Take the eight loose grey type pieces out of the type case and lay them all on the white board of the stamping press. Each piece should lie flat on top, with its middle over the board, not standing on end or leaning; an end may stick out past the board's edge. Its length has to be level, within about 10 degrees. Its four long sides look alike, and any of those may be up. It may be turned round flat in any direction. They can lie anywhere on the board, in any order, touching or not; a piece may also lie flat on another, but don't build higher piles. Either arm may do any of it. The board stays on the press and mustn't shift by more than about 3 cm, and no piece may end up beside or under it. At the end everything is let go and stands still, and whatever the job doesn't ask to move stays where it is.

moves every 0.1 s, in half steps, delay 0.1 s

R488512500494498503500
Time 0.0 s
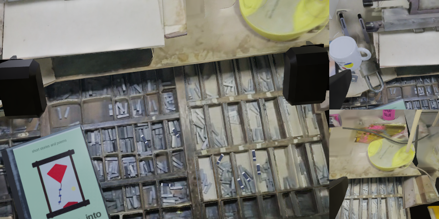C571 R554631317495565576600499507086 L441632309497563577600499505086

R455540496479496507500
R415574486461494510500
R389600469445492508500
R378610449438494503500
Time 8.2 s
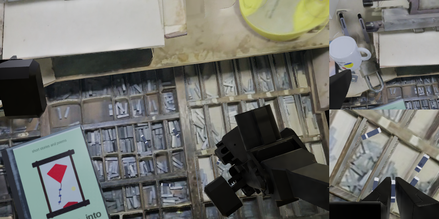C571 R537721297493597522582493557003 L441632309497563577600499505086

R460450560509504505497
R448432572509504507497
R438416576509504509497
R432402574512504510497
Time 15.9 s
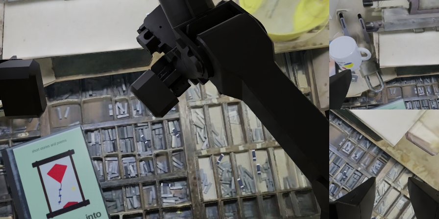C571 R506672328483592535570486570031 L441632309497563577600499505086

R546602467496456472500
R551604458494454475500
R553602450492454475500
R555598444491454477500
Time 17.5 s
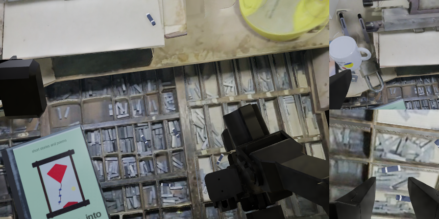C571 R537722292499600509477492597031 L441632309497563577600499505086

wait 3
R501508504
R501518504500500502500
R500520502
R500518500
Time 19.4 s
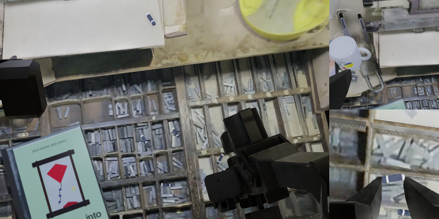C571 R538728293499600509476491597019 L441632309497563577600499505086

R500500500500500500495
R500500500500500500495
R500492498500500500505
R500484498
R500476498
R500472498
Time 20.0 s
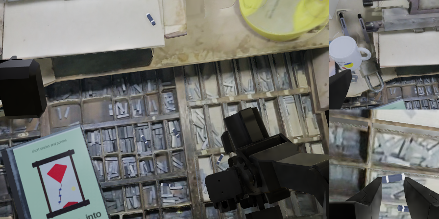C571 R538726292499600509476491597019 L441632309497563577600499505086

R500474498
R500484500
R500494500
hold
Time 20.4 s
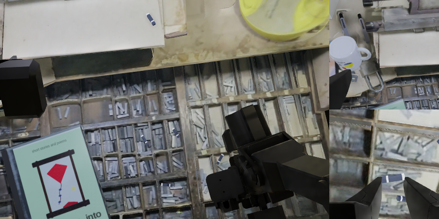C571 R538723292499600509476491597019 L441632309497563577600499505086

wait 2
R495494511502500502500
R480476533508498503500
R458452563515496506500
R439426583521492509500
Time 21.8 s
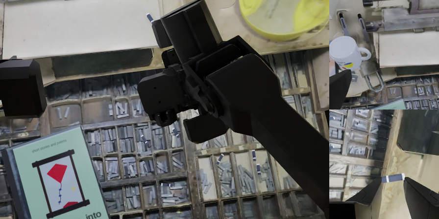C571 R503671328475585546471449581019 L441632309497563577600499505086

R474438504511496507500
R490476501
R498496500
hold
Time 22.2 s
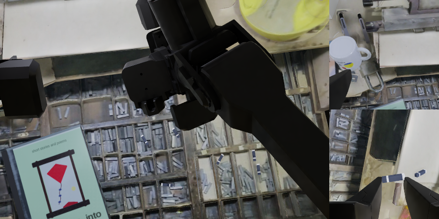C571 R498660329470581550471442576019 L441632309497563577600499505086

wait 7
R497502510496500499500
R491500523493500497500
R490500528493500497500
R490500528495500497500
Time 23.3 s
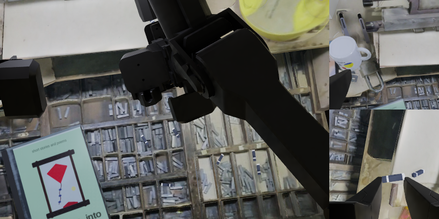C571 R497661332472583548471445578019 L441632309497563577600499505086

R490500526493500497500
R491500521495500497500
R493500523495500497500
R492502525493500497500
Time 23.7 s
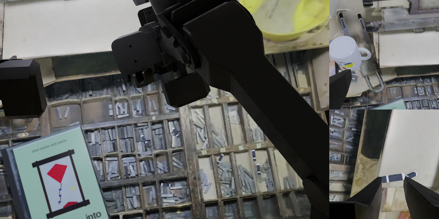C571 R495661337474585545470449580019 L441632309497563577600499505086

R490500528493498497500
R490500528493500497500
R490500528493500497500
R493502521495500497500
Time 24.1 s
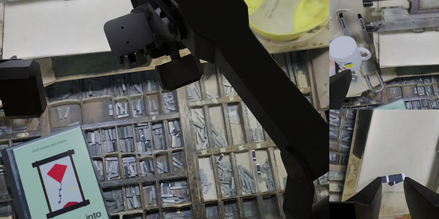C571 R493661343476588541468453582019 L441632309497563577600499505086

R496508517
R496514513
R499512508
R498508502
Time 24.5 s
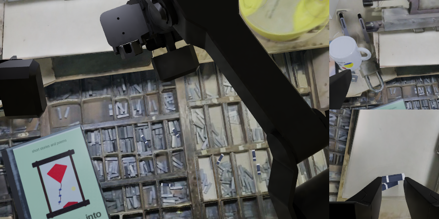C571 R492663346477589540468455583019 L441632309497563577600499505086

hold
hold
R502502500498500500514
R502502500498500500507
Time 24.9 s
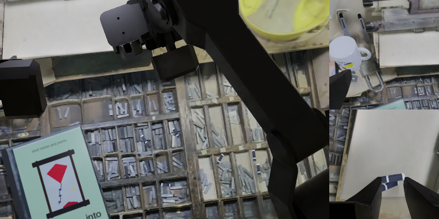C571 R492663346477589540468454583021 L441632309497563577600499505086

hold
R500502500500500498495
hold
hold
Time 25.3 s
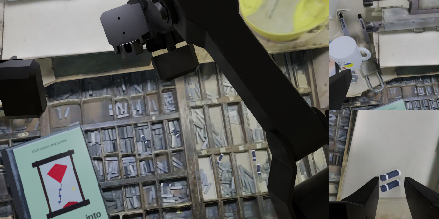C571 R492664346477589539468455583025 L441632309497563577600499505086

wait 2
R500490498
R499480494
R504478485505500503500
R507482479511500507500
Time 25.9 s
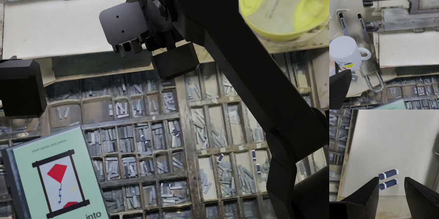C571 R492662345477589539468455583025 L441632309497563577600499505086

R509486477513500508500
R509486479511500507500
R509488480511500507500
R506488483509500505500
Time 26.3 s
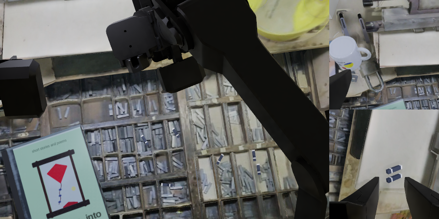C571 R494659341473584546470447579025 L441632309497563577600499505086

R507488481509500505486
R507484479511500507486
R509482479511502507494
R506486485509502505505
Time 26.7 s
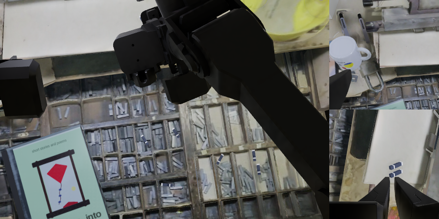C571 R495657337470580551471441576005 L441632309497563577600499505086

R506486483509500505500
R507486479509500507500
R509484477511500507500
R506486485509500505500
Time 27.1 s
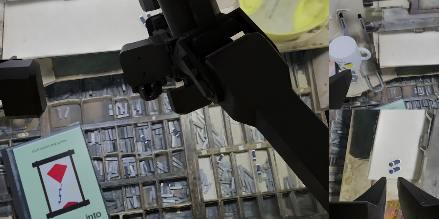C571 R497653333466575557474435571011 L441632309497563577600499505086

R503494493
hold
hold
hold
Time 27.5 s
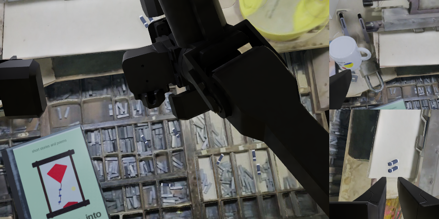C571 R497652332465573559475432569011 L441632309497563577600499505086

R497518496496502501500
R486568484482506503500
R477634463464514503500
R475688435450522501500
R487714407441528496500
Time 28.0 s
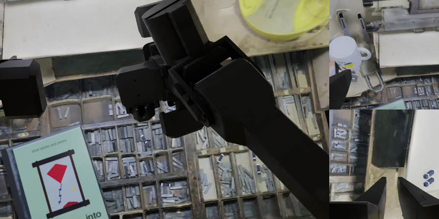C571 R495665328467579552479440578011 L441632309497563577600499505086

R504716386440532490500
R520698374446534488500
R533666376455532484500
R536622396465526485500
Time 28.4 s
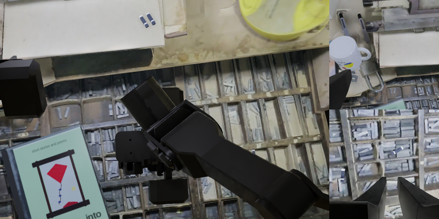C571 R497710302484597520499479598011 L441632309497563577600499505086

R527570436478516489500
R512526474491506495500
R501504496
hold
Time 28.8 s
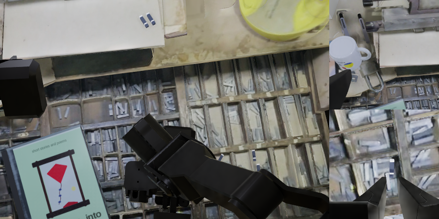C571 R502721290492599509508491599011 L441632309497563577600499505086

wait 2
R500510502500502500500
R500520502500504502500
R499518504
R501516504
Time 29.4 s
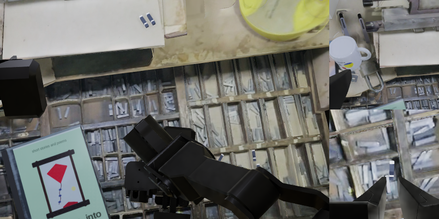C571 R502724291492599510509491599011 L441632309497563577600499505086

R498514502
R498510502
R500510502
R500510502
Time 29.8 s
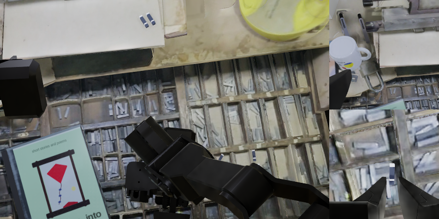C571 R502726291491599510510491599011 L441632309497563577600499505086

R498510500
R500506500
hold
hold
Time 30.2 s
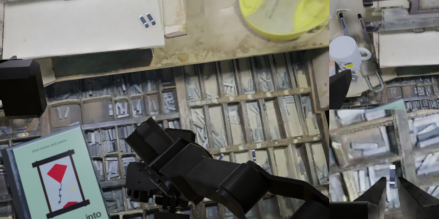C571 R502728291491599510510491599011 L441632309497563577600499505086

R500502500500500500489
R500502500500500500489
hold
hold
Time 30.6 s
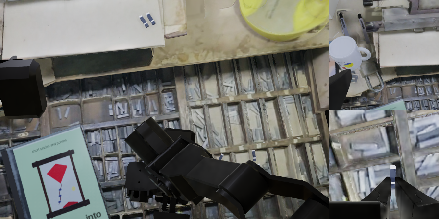C571 R502728291491599510510491599003 L441632309497563577600499505086

hold
R500492498
R501484496
R502476498
R500470500
R500472500
R498482500
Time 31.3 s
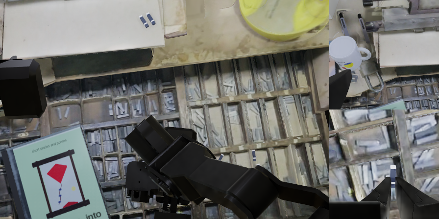C571 R502723291492599509510491599003 L441632309497563577600499505086

R498494500
hold
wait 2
R495490511502506502497
R482468531505516507497
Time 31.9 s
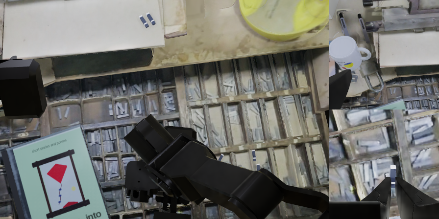C571 R502722291491599510510491599003 L441632309497563577600499505086

R470436561510530515497
R462402586514544524497
R462376598516554530497
R468352604517558534497
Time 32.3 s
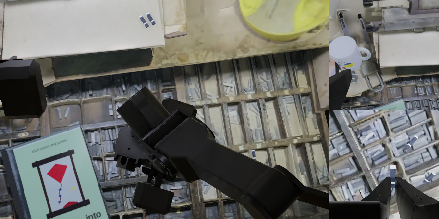C571 R496709303484597520534487593003 L441632309497563577600499505086

R480336598516560538497
R492330586514558540497
R504336570514552540497
R512356553511544535497
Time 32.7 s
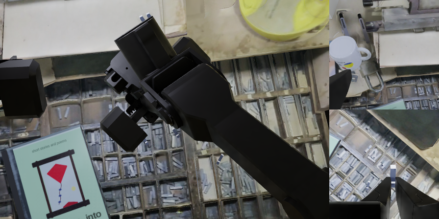C571 R491682320474589537568490573003 L441632309497563577600499505086

R513386535508534527497
R509432519505520518497
R503472506503508508497
R500494502
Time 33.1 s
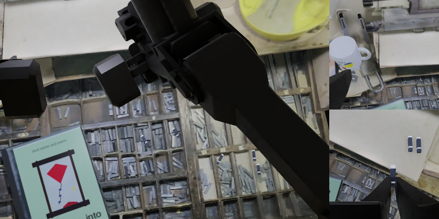C571 R492659329468581550585501553003 L441632309497563577600499505086

hold
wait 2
R495502511498500498497
R493506521493500497497
R490506528493500495497
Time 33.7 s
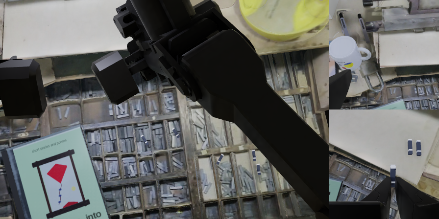C571 R492659330469581550585501553003 L441632309497563577600499505086

R490508526493500495497
R490508526493500495497
R490508526493500495497
R490508526493500497497
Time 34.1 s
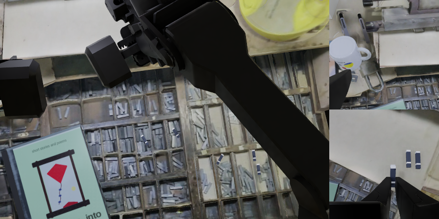C571 R490660335472584546585500552003 L441632309497563577600499505086

R490508526493498497497
R490508526493500495497
R492508525493500495497
R495512521
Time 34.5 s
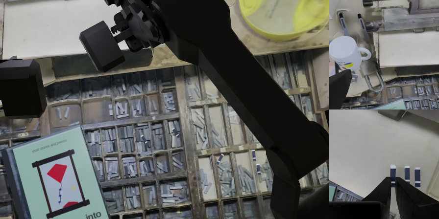C571 R487662341474587541585500553003 L441632309497563577600499505086

R496514515
R499512508
R498508502
hold
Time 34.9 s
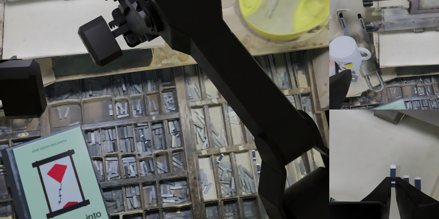C571 R487665343475588540585500552003 L441632309497563577600499505086

hold
R500498500500500500514
R500500500500500500508
R500500500500500500506
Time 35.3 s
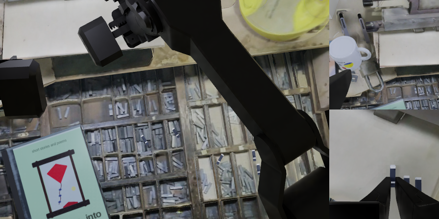C571 R487665343475588540585500552010 L441632309497563577600499505086

R500500500500500500494
hold
hold
hold
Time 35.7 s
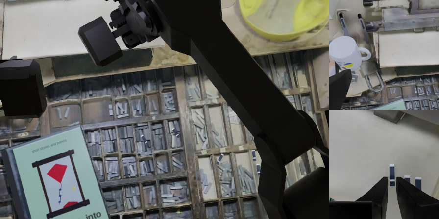C571 R487665343475588540585500552008 L441632309497563577600499505086

hold
R502490498
R501480496
R504482485
R509488477
R512494472
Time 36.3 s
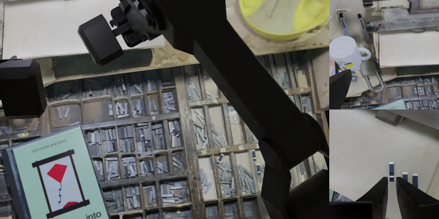C571 R487662342475588541585500552008 L441632309497563577600499505086

R510494474
R505496481
R507496481
R511496476
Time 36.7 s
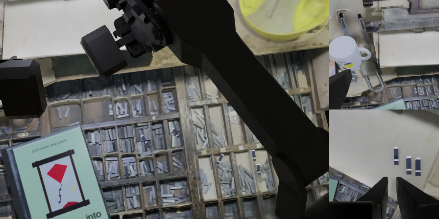C571 R489660337475588540585500553008 L441632309497563577600499505086

R511494476
R509494477
R507496481
R507494479
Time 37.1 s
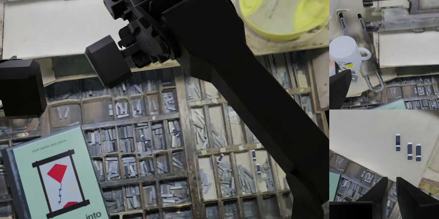C571 R491659332475588540585500553008 L441632309497563577600499505086

R507486479
R509484477
R511484476
R509486477
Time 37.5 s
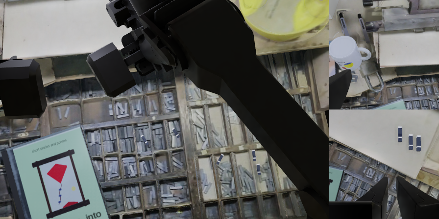C571 R492656328474588541585500553008 L441632309497563577600499505086

R509484477
R509490480
R505496489
hold
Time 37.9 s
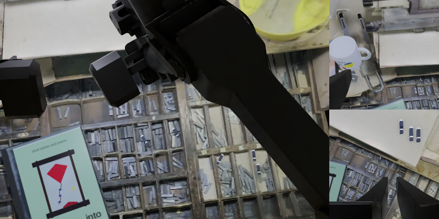C571 R494653324474588541585500553008 L441632309497563577600499505086

hold
hold
R502506502
R509516505498502500500
R518536510496506501500
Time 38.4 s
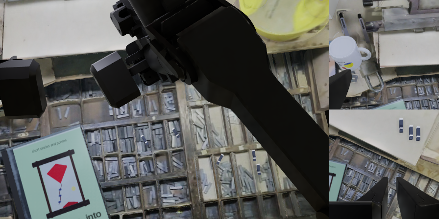C571 R494654324475588540585500553008 L441632309497563577600499505086

R526552514496508501500
R535568515494510499500
R544580514494512499500
R554590510494514499500
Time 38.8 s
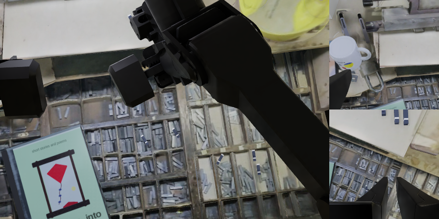C571 R500665327478589539588501547008 L441632309497563577600499505086

R563598503494516501500
R570602496494518501500
R575608485492518501500
R579608475492518501500
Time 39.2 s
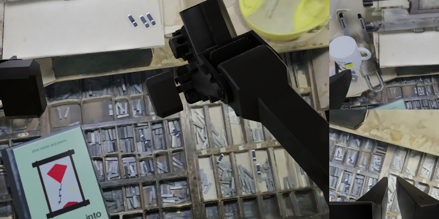C571 R512682327482591538592503538008 L441632309497563577600499505086

R579604462492518501500
R578598452492518501500
R573590443492518501500
R568582438492518501500
